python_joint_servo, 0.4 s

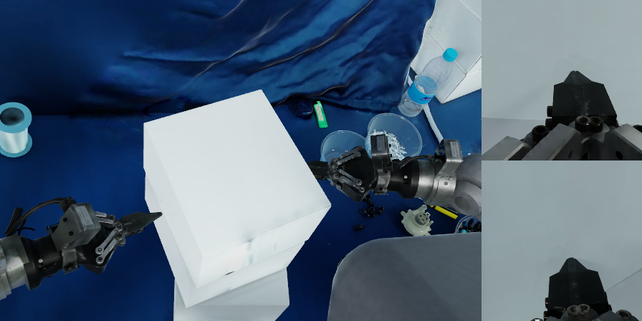R joints -133 -4 96 123 80 0 -38, 370 -47 318, 20 97 -17, 98 -20 0, 0. L joints 110 -35 -89 -132 -67 19 59, 292 176 318, 40 -90 -18, -91 -41 0, 0. Camera 2 201 982, 49 -20 -85, -10 -98 18
right.servo_j([-2.327, -0.074, 1.676, 2.152, 1.404, -0.003, -0.671])
right.gripper.move(0.000)
left.servo_j([1.924, -0.617, -1.546, -2.301, -1.165, 0.338, 1.038])
left.gripper.move(0.000)

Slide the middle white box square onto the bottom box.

right.servo_j([-2.445, -0.085, 1.576, 2.100, 1.289, 0.180, -0.663])
left.servo_j([1.975, -0.659, -1.375, -2.232, -1.022, 0.141, 1.064])
